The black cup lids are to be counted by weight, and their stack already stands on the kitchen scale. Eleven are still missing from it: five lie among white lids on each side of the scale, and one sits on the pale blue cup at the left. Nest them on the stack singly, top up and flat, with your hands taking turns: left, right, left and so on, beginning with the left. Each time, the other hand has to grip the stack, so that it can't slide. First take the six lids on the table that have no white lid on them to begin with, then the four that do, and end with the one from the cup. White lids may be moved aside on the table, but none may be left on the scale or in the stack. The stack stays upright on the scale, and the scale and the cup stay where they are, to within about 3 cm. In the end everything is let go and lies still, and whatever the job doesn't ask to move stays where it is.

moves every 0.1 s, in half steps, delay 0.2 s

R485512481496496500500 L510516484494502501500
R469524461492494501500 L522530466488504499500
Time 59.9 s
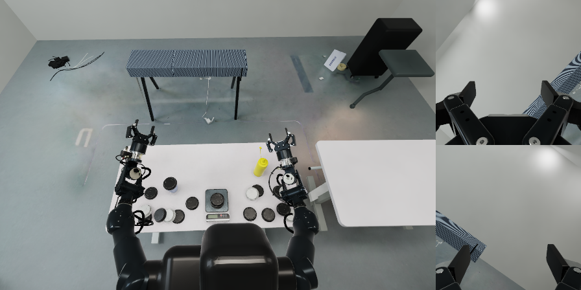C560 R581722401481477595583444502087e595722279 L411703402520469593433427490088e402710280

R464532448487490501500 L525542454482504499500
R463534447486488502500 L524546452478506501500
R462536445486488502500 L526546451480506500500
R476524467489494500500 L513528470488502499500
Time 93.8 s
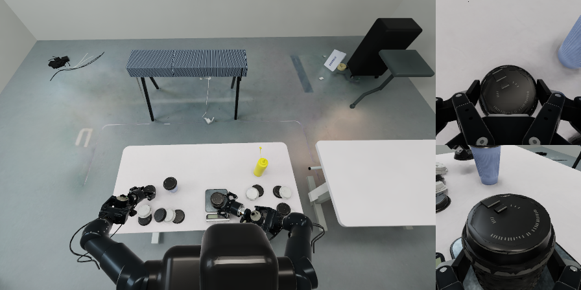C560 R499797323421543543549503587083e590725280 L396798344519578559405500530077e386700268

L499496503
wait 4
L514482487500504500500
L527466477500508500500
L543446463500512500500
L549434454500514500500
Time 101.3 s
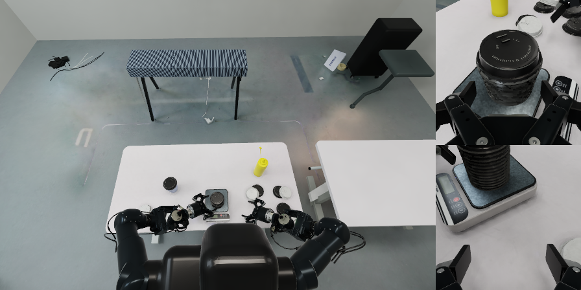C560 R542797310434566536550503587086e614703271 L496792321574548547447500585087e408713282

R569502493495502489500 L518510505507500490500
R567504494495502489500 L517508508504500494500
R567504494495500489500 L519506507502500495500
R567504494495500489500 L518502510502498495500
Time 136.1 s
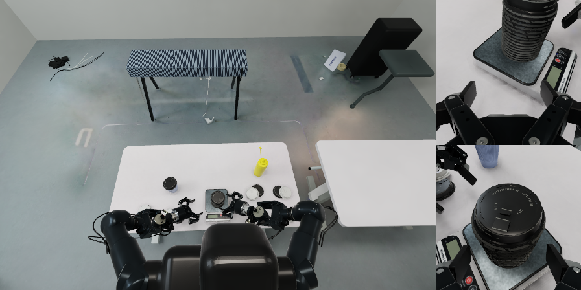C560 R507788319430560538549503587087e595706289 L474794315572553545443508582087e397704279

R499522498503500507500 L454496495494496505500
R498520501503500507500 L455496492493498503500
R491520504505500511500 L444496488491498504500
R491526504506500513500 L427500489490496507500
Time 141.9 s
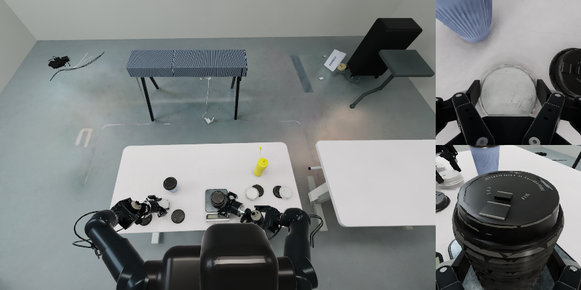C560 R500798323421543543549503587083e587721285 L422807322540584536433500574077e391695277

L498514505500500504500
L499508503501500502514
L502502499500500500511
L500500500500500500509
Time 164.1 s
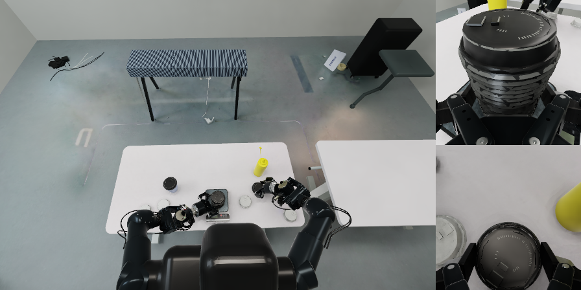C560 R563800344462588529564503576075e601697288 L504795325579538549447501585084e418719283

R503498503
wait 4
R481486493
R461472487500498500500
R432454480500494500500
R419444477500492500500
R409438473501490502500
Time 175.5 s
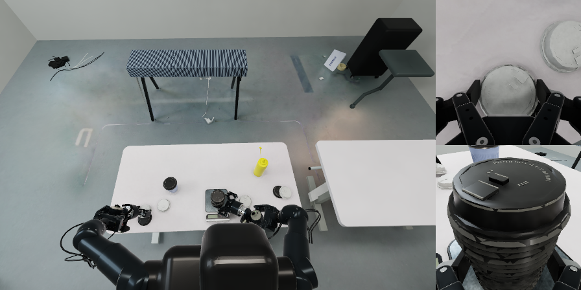C560 R500797323421543543549503587083e584719288 L392807316521591536405510529076e383694267

L499500498500500500495
L499500498500500500495
L499484507504500500495
L498468514509500500505
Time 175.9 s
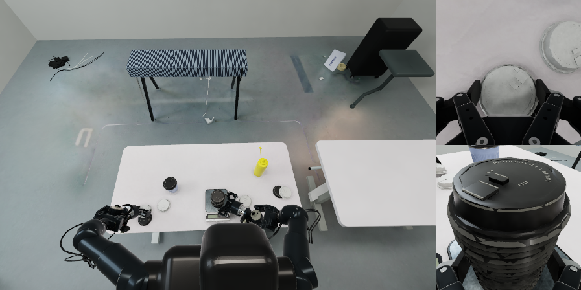C560 R500797323421543543549503587083e584719288 L392807316521591536405510529076e383693267

L497468543519500503500
L497476563523500503500
L502488543515500500500
L502504534513500501500
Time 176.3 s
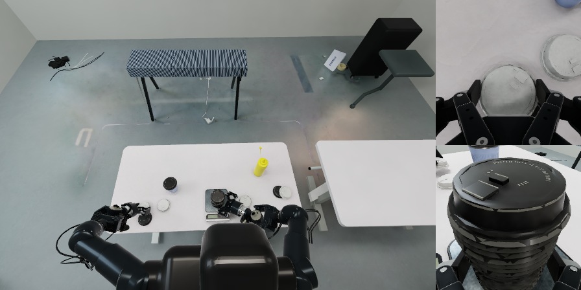C560 R500797323421543543549503587083e584719288 L392802323520587546405506530076e382692266

L502512534514500502500
L504514533513500501500
L504510524509500500500
L504514514504500500500
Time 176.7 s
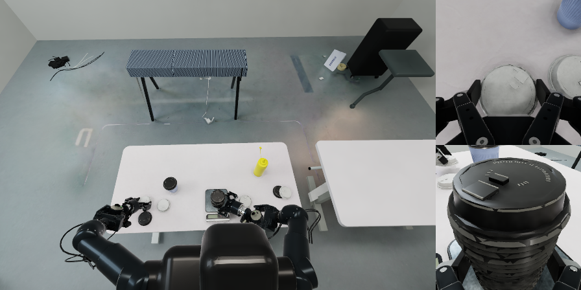C560 R500797323421543543549503587083e584719288 L391803329519582554405502530076e384695267

L504516509504500500500
L502518505504500500500
L502518505504500500500
L503516507
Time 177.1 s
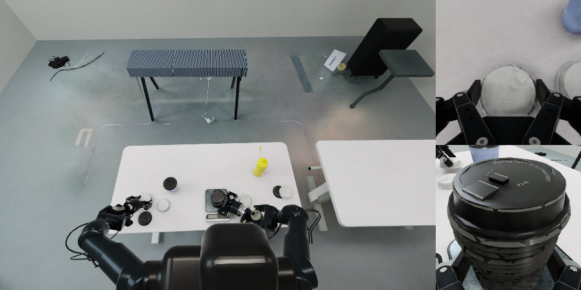C560 R500797323421543543549503587083e584719288 L391805331518580557405500530076e385698268

L505516506504500498500
L503514507
L503510501503500501514
L503502503503500501513
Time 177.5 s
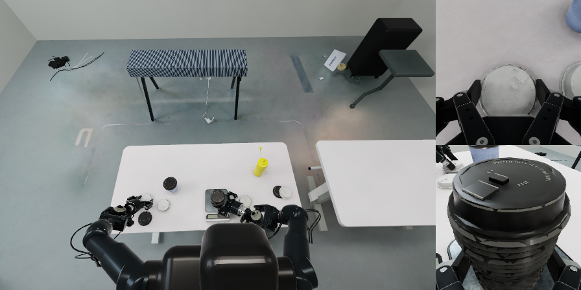C560 R500797323421543543549503587083e584719288 L391809332519579559405500530076e387702268

L504500500500502500510
hold
hold
hold
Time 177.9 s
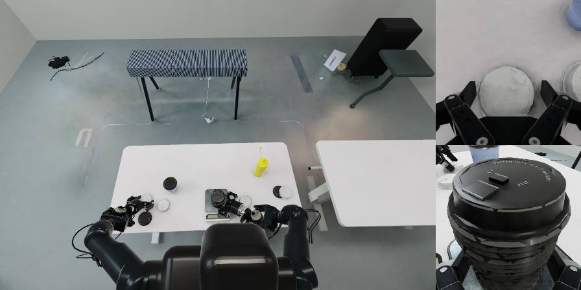C560 R500797323421543543549503587083e584719288 L392809332519578559405499531087e387702268

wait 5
L503478501
L502456499498502501500
L496454482498504501500
L492464462496508502500
L492476438495508502500
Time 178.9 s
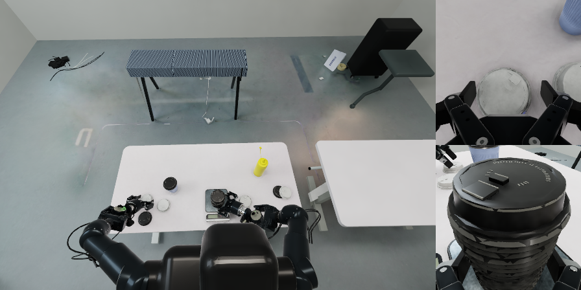C560 R500797323421543543549503587083e584719288 L393803331520579558406499533087e384697267

L494480433495508504500
L497484429493508503500
L495488436495508502500
L494494448496508502500
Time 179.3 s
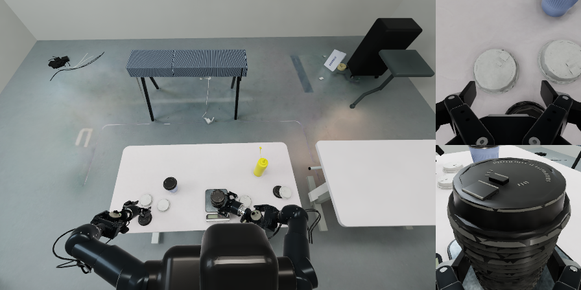C560 R500797323421543543549503587083e584719288 L393800319522582553408499539087e380690263

L497500453496506502500
L498500461496504502500
L498500472
L499506483498500501500
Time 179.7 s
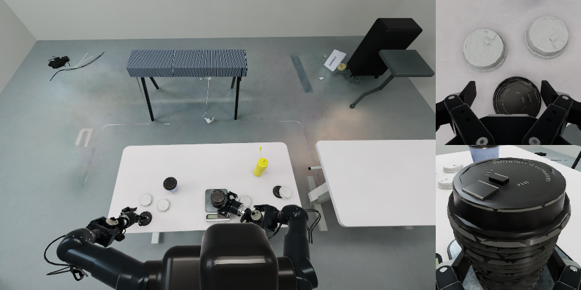C560 R500797323421543543549503587083e584719288 L393800309523584549410499545087e378687259

L501514487
L502516490498502501500
L502516490
L503514492
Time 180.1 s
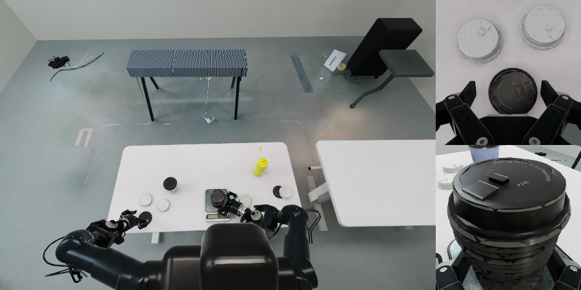C560 R500797323421543543549503587083e584719288 L392801306523585548411499545087e378687258

L502514490498502501500
L501512493
L501508497
L501504497
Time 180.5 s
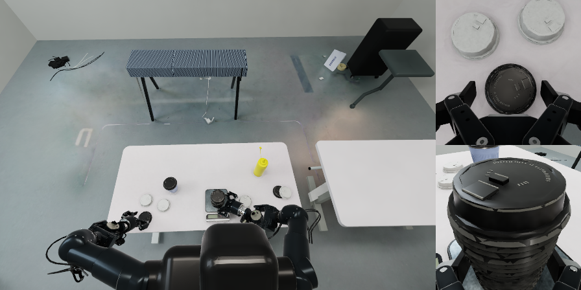C560 R500797323421543543549503587083e584719288 L393804304523585547411499546087e379689259

hold
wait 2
L501512502
L502526505
L507528506
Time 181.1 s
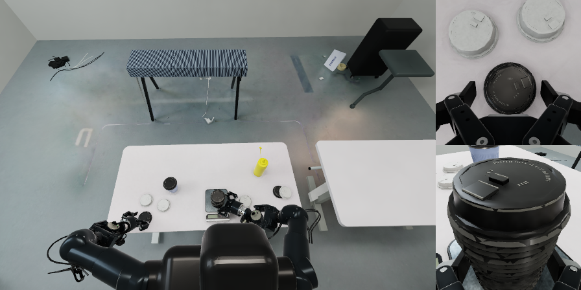C560 R500797323421543543549503587083e584719288 L393805304523585547411498546087e379690260

L509524505
L505512502499500498495
L503504501499500498495
L501500502502500499490
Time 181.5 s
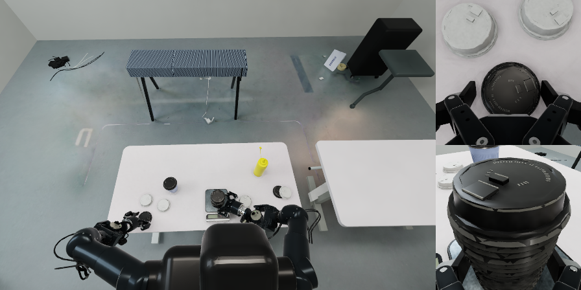C560 R500797323421543543549503587083e584719288 L394810305524585546412499547086e380694261

L501500502502500499490
L500500500500500500490
L501500502500500500490
L501500502500500500495
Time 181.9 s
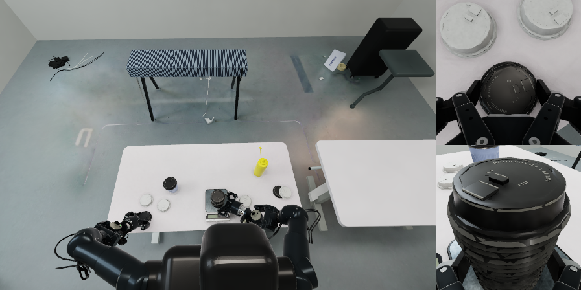C560 R500797323421543543549503587083e584719288 L393810305524585547412499547076e380694261

L503500501500500500495
L500484500500500500495
L500468500500500500505
L495446502
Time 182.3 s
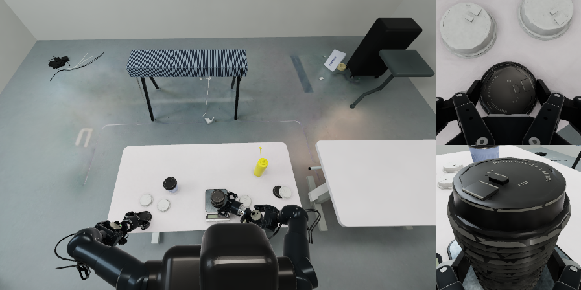C560 R500797323421543543549503587083e584719288 L394809305524585547412499547076e380693261

L495432502
L493452503
L491480504
L496498500
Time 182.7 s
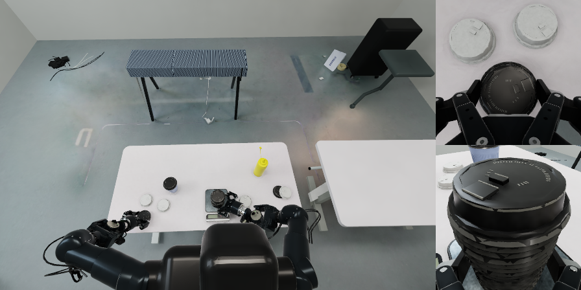C560 R500797323421543543549503587083e584719288 L394799305524585547412499547076e378686258

hold
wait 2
L519486503500502500500
L538472507500504500500
L566454514502508499500
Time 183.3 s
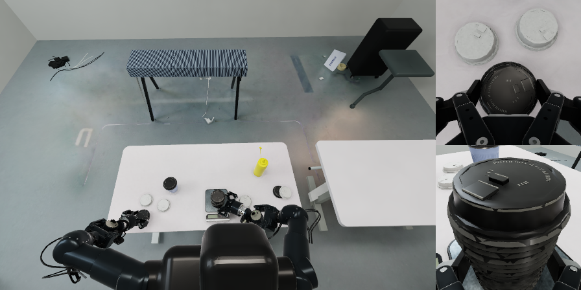C560 R500797323421543543549503587083e584719288 L394798305524585546412499547076e377684257

L579444519502512499500
L590438525502514499500
L588436526502514499500
L593436526504514498500
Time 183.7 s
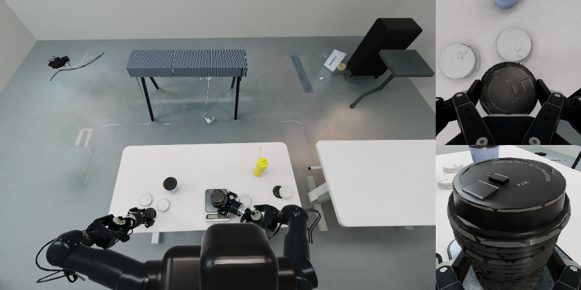C560 R500797323421543543549503587083e584719288 L407790307526586544415499552076e377679257

L592436524504512498500
L594436524501514497500
L596438523501516497500
L587448522504514498500
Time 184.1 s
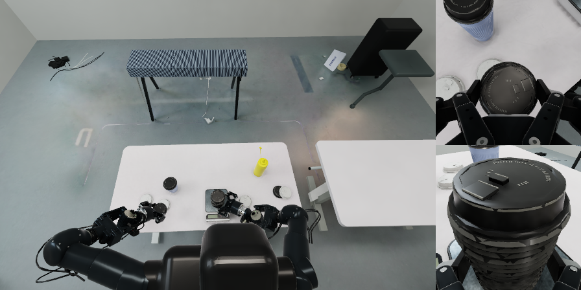C560 R500797323421543543549503587083e584719288 L427777311531586541420500561076e378674259

L577458516502512499500
L569466513502510499500
L573472515502510499500
L576480514500512500500
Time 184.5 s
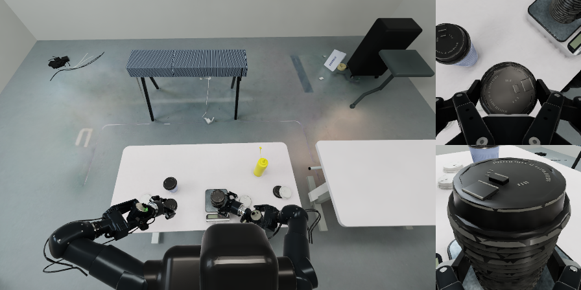C560 R500797323421543543549503587083e584719288 L441769314533586540425499566076e381674264

L578484513501512497500
L578488513501512497500
L576494514500510500500
L576494514500510500500
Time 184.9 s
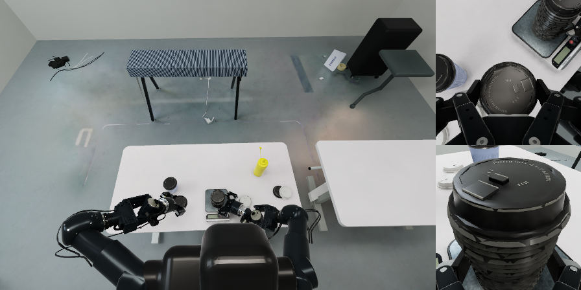C560 R500797323421543543549503587083e584719288 L455765316536585538429499570076e386675273

L578496513500512500500
L577498516502512499500
L578500513502510499500
L577502511500510500500e566492549
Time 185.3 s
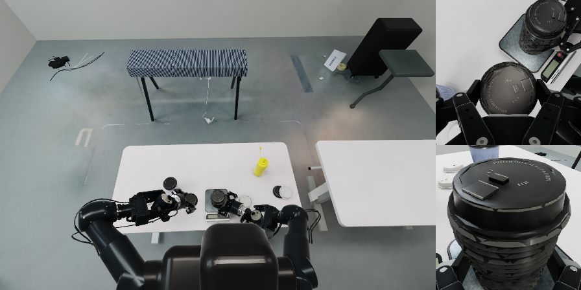C560 R500797323421543543549503587083e584719288 L471764320539585535434499575076e396677284

L580502512499512498500e572486547
L578500517502512499500
L575504515502510499500
L577506511500510500500
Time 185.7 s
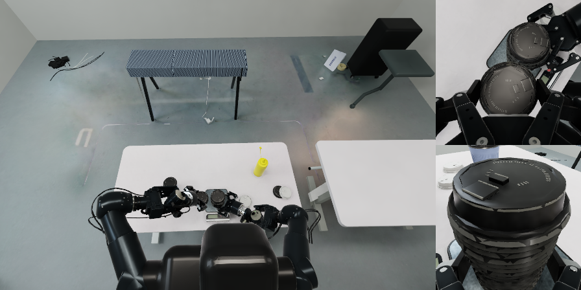C560 R500797323421543543549503587083e584719288 L485765322541585532439499579076e408677293

L575506510500510500500e573496526
L568508509500508500500e569492522
L554510508500508500500
L546510505500506500500
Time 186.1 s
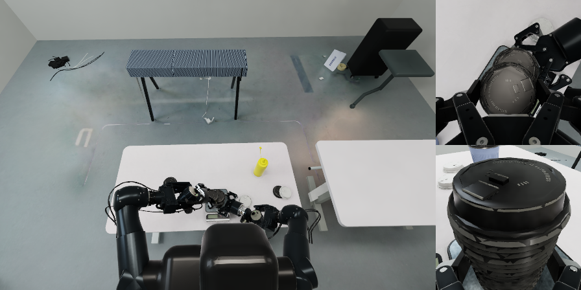C560 R500797323421543543549503587083e584719288 L499766325542585530444499583076e420678297

L528508503
L514514498
L506520499e514502502
L504522498e514500502
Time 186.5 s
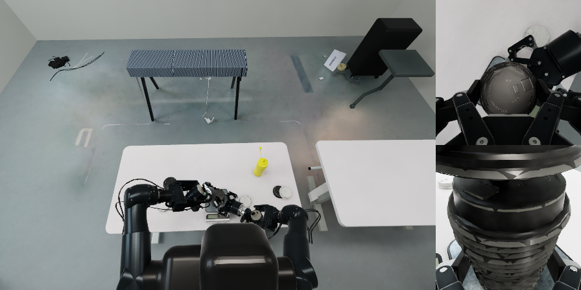C560 R500797323421543543549503587083e584719288 L505768326543585529446498584076e427679299

L504516498
L504516498
L504516498
L504516498499502498500
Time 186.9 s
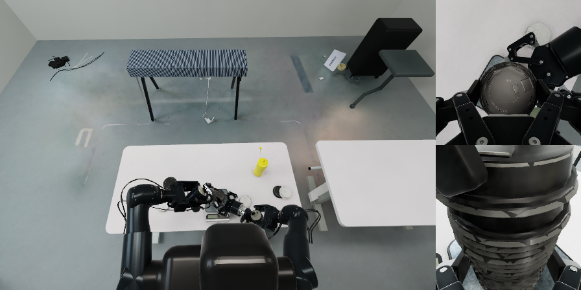C560 R500797323421543543549503587083e584719288 L505772326543585529446499584076e429680299

L504514498
L501508497500500500514
L502502499500500500513
L504502498499500498509
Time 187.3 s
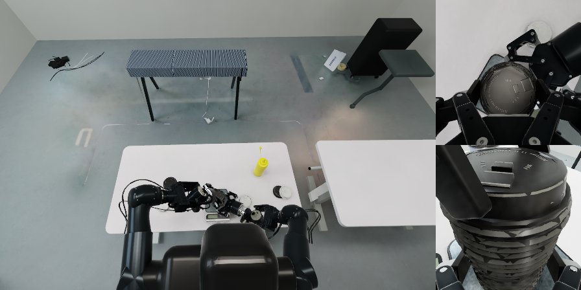C560 R500797323421543543549503587083e584719288 L505774326543585529446499584078e429682299

L503502497
hold
hold
hold
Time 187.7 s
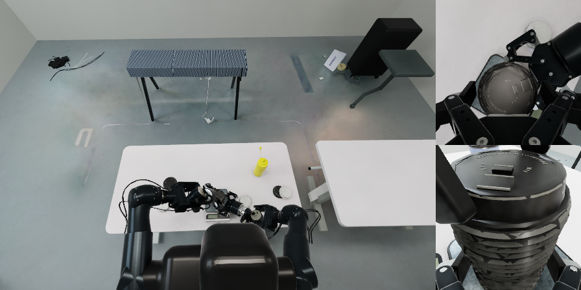C560 R500797323421543543549503587083e584719288 L505774326544585529446499584087e429682299

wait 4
R502502499500500500514 L489496494503500497500
L476492487506500493500
R525496487497502499500 L466496482506500489500
R546488475497504499500 L464498483509500485500
R566488481496512500500 L470508487507498486500
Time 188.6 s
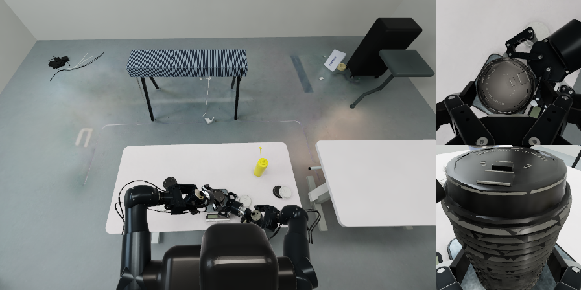C560 R501797322421544543549504587086e586718287 L502773323549581531447499585087e424682298

R573488491492516501500 L478516490505498487500
R564492495492516501500 L484516494504498489500
R566494505491516500500 L487520495503498492500
R570496510491518500500 L493522499505498491500
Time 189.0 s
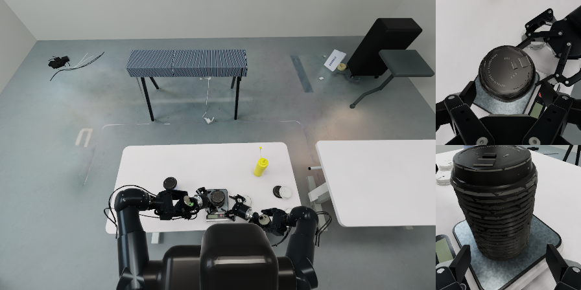C560 R514795319425546548557507582086e595714285 L498775321556575536447499585087e416685296

R578496513491520500500 L493526499506498489500
R549498506494512501500 L493518499504498494500
R550498508494512501500e530490478 L491520500502498495500
R562498511492516501500e534488474 L497520503505500491500
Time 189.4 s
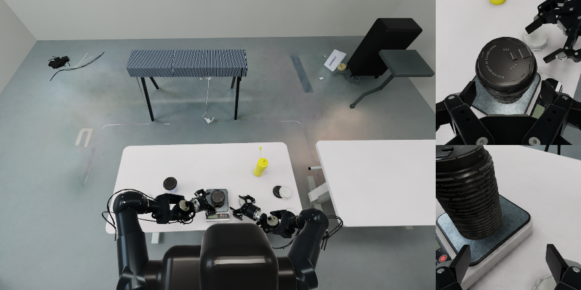C560 R526795321431549553566512574086e602710281 L497779320561569538447500585087e414690295

R579500515491520500500 L494528501505498491500
R551498510496512500500 L496518500504498494500
R549496511496512500500 L497518499503500492500
R561496514492516501500 L499520503507500490500
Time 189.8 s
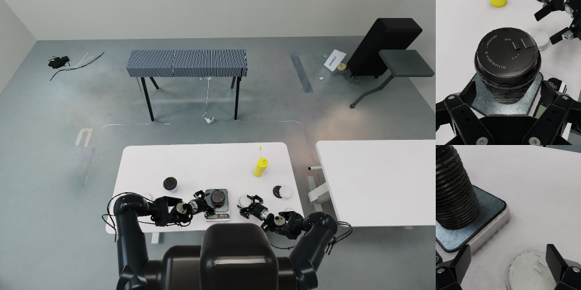C560 R538795322437553557573516567086e607708278 L496782320565564541447500585087e413695293

R577496516492518501500 L496528502505498491500
R551498512496512500500 L499518498502500495500
R552498514496514500500 L500518500504500494500
R561498514492516501500 L501518502507500490500
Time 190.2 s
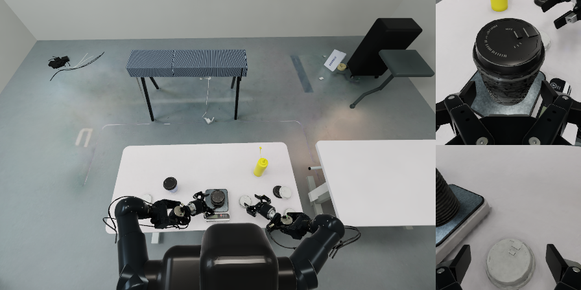C560 R549795324442555560579520558086e611704274 L496786321569559543447500585087e412700291

R578498517491518500500 L499526498504500489500
R551498512495512498500 L499518498502500495500
R551498512495512498500 L501518502502500495500
R564498515494516501500 L506518504505500491500e502534484
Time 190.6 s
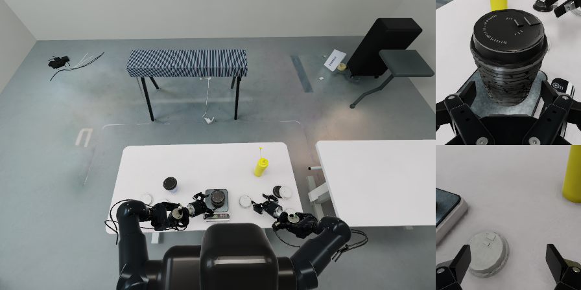C560 R560795327448559562584523549086e614701272 L496789321572553545447500585087e412705289

R579496519493520499500 L503524503507498490500e504540479
R551498512495512498500 L502518499504498494500
R550498513496512500500e511494482 L507512501502500495500
R563498518494516501500e512494479 L514508507505500491500
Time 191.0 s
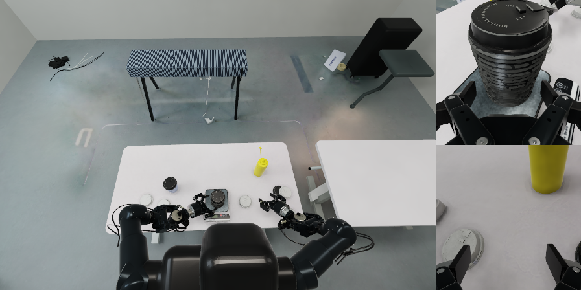C560 R570795329454562563588526539086e616699269 L497792321575547547447500585087e413710287

R580502517491520500500 L516510510505500491500
R551500512496512500500 L511508504502500495500
R551500512496512500500 L510504507502500495500
R564502515493516499500 L515502509502500495500
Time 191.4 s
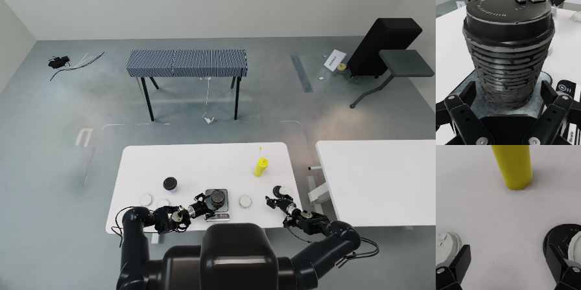C560 R583796332461566564592528528086e618698266 L499794322577542548447501585087e415714285

R579502519492518497500 L517504512503498497500
R550498515496512500500 L512502508
R549500515496512500500 L511502506
R553506516494514501500 L510500508
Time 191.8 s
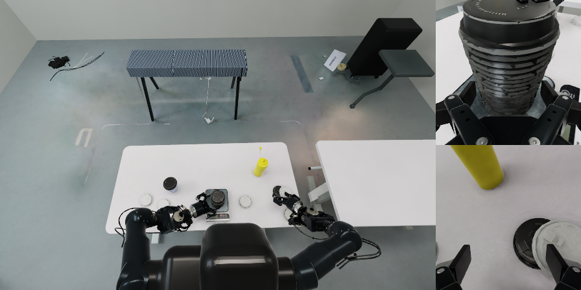C560 R594797334467570564594529516086e618697266 L501795324578539549447501585087e417717285

R554506517495514498500 L512500508
R539506513496510500500 L510500507
R525502511498506501500 L507500506e499510494
R519506509500504500500 L502500505502500499495e497510493
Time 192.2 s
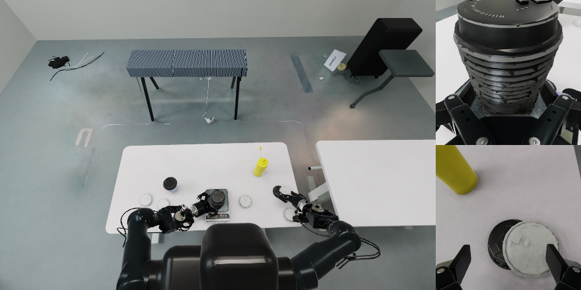C560 R604798337473573563595530506086e618698266 L503795325578539549447501585087e419717284

R516510510498504501500 L497504503500500500495
R513512509 L496504502500500500490
R510508508500502500500 L496502502500498500490
R511508506499504498500 L496502502500498500495
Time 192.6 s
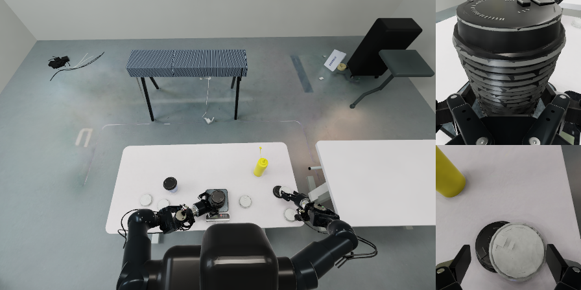C560 R607800338474573563595530504086e617700267 L504795325579538549447501585084e419718284

R510506508 L498502501500500500495
R510506508500502500500 L498502501500500500495
R508506507 L499502503500500500505
R504504505
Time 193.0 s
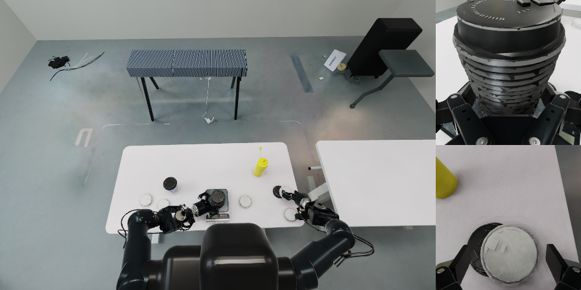C560 R610802339476574563596529502086e616702268 L504795325579538549447501585084e419719283

hold
hold
hold
hold
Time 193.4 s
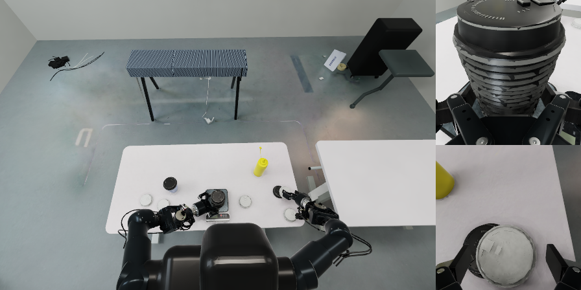C560 R610802340476574563596530501086e615704268 L504795325579538549447501585084e419719283

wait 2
R495510504
R493522508
R491526509
R493522508
R495514504498502501495
R497506499498502501495
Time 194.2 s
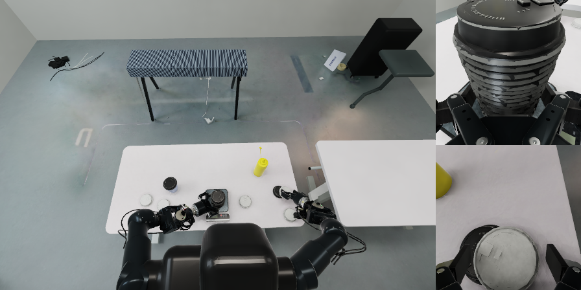C560 R609806342476574563596529502086e613707270 L504795325579538549447501585084e419719283

R502500499500500500490
R502500499500500500490
R503500501499500498490
R502500499500500500490
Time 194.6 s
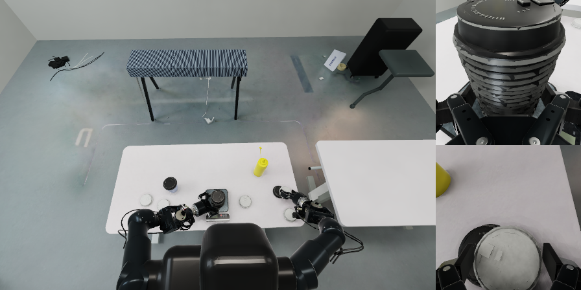C560 R608807342476574563595530501075e613708270 L504795325579538549447501585084e419719283

R499500498500500500490
R502500499500500500495
R502500499500500500495
R494486492500500496495
